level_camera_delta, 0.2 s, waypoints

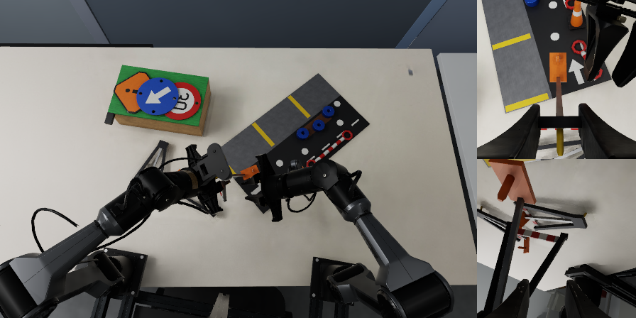R 37 796 168, -69 72 7, 25 33 -91, 28. L -30 749 192, 52 80 29, 39 8 -92, 32. Camera 970, 1 95 30, 100 -1 0

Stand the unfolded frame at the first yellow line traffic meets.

R515501505510496497499 L507509533498498504468
